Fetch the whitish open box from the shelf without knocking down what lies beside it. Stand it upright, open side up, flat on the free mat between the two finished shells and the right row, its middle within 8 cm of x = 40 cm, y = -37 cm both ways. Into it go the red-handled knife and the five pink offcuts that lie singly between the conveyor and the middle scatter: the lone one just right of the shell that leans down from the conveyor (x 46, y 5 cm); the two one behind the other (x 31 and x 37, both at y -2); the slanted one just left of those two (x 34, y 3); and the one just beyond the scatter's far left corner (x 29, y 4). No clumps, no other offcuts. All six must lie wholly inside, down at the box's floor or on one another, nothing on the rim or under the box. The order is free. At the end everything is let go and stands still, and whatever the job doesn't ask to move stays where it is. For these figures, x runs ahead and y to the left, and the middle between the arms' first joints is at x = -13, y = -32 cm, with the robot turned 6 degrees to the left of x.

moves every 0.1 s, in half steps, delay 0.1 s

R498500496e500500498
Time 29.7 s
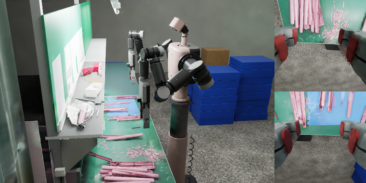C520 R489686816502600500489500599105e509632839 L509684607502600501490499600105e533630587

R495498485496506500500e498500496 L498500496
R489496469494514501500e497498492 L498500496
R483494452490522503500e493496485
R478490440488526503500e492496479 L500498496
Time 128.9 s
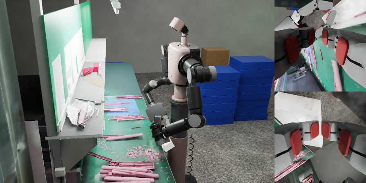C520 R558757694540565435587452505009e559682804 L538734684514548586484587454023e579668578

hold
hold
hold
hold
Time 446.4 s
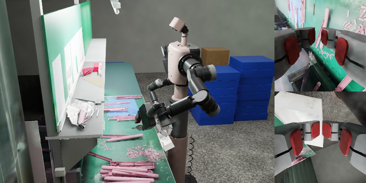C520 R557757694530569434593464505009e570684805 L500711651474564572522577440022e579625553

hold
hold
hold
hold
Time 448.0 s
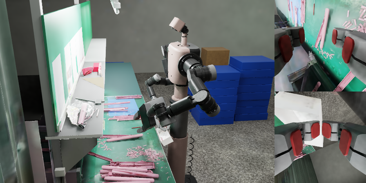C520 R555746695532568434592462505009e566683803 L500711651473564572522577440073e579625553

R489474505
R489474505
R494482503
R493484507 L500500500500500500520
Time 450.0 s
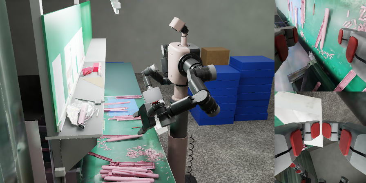C520 R546728703531568434593463505009e559682804 L500711651473564572522577440106e579625553

R498494504500500502500
R498494502
R498496504
R498496504
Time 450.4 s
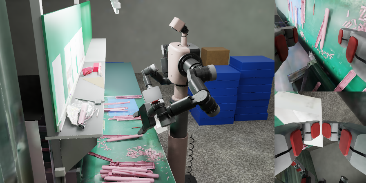C520 R545727703530568433593464505009e558682804 L500711651473564572522577440106e579625553

R498496502
R498496502
R498496502
R498498502
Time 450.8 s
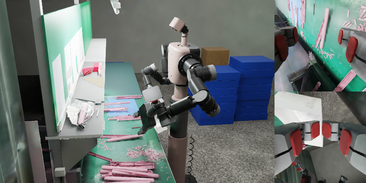C520 R545726704530569434593464505009e558682804 L500711651473564572522577440106e579625553

R498496502
R498496504
R498496502
R498496502
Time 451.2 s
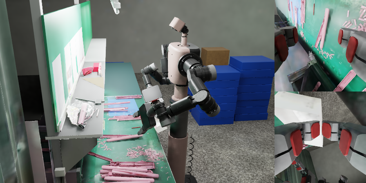C520 R544725705530569434593464505009e557682804 L500711651473564572522577440106e579625553

R498498502
R498498502
hold
hold
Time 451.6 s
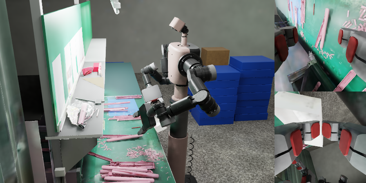C520 R544725705530569434593464505009e557682804 L500711651473564572522577440106e579625553

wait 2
R486504503500500504500e497500506
R452518513497504508500e492502519
R407536527495508514500e488502539
R363546547494512522500e483500553
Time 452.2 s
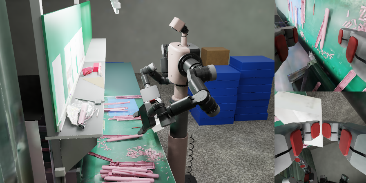C520 R536727707525568432595469504009e556682807 L500711651473564572522577440106e579625553

R327544568493516529500e480496560
R302538591497520536500e480492562
R297524607499522536500e480490560
R314510611501520534500e483488553
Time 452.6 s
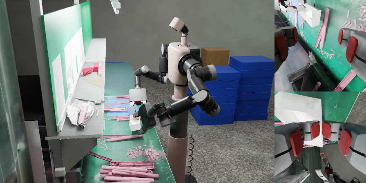C520 R503735719504568427599489495009e552681818 L500711651473564572522577440106e579625553

R352500598501518530500e490490541
R411496564500512518500e497494526
R465498525501504506500e497498510
R495500506
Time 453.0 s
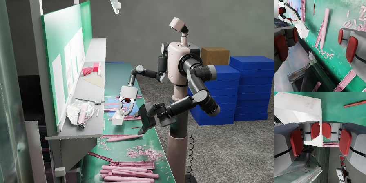C520 R471735739480566428598510482009e549679827 L500711651473564572522577440106e579625553

hold
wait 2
R496512498
R494524495
R496528498
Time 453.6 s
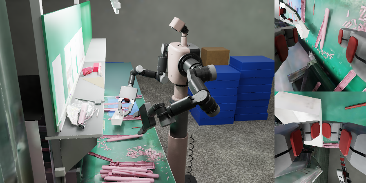C520 R470737740480567429598511482009e549679827 L500711651473564572522577440106e579625553

R494526497
R494526495
R494524497
R496522498498500500500
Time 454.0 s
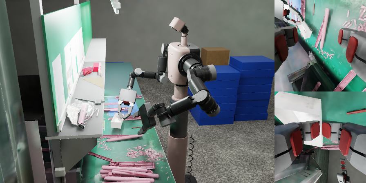C520 R469743739480567429598511483009e548679826 L500711651473564572522577440106e579625553

R496520498
R496518498
R496516498
R496514498
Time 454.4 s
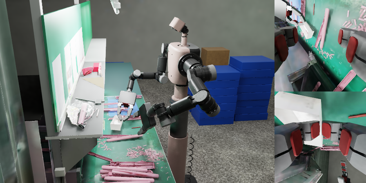C520 R468747738480566428598511483009e548678826 L500711651473564572522577440106e579625553

R498512498
R498512498
R498510498
R498508498
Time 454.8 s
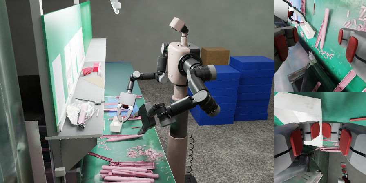C520 R467750738480566428598511483009e547678825 L500711651473564572522577440106e579625553

R498508500
R498508500
R498508500
R500506500
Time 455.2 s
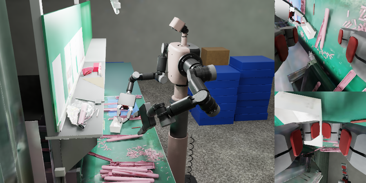C520 R467751738480566428598511483009e547678825 L500711651473564572522577440106e579625553

R500506500
R498506498
R498504500
R500502500
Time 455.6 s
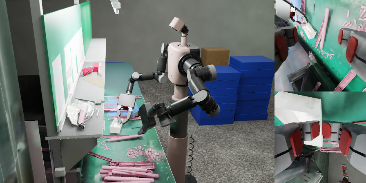C520 R467753738480566428598510483009e546678825 L500711651473564572522577440106e579625553

R500504498
R500506500
R500504500
R498504500
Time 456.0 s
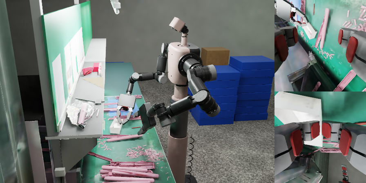C520 R467754738480566428598510483009e546678825 L500711651473564572522577440106e579625553

R500504500
R500504500
R500504500
R502506500
